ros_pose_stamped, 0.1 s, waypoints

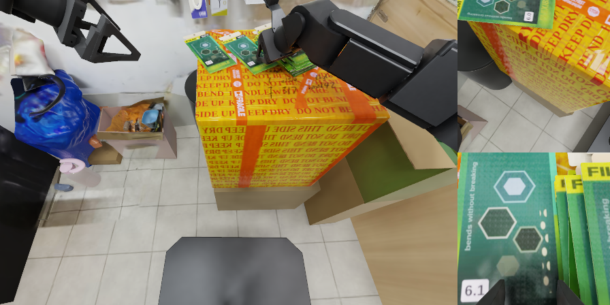R 704 -70 20, 58 32 -75, 49 -87 0, 34. L 569 227 131, 40 -53 -74, -80 -59 -1, 99. Base. Camera 219 26 327, 50 0 -87, 1 -100 0
right_pose: {position: {x: 0.7040, y: -0.0695, z: 0.0205}, orientation: {x: -0.906, y: -0.237, z: -0.340, w: 0.087}}
right_gripper: {position: 0.0340}
left_pose: {position: {x: 0.5691, y: 0.2267, z: 0.1311}, orientation: {x: 0.833, y: -0.422, z: 0.321, w: 0.158}}
left_gripper: {position: 0.0993}
base: {forward: 0.0000, left: 0.0000, turn_left: 0.000}

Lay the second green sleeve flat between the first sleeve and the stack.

right_pose: {position: {x: 0.7053, y: -0.0694, z: 0.0391}, orientation: {x: -0.905, y: -0.238, z: -0.341, w: 0.088}}
right_gripper: {position: 0.0597}
left_pose: {position: {x: 0.5692, y: 0.2268, z: 0.1319}, orientation: {x: 0.830, y: -0.422, z: 0.324, w: 0.164}}
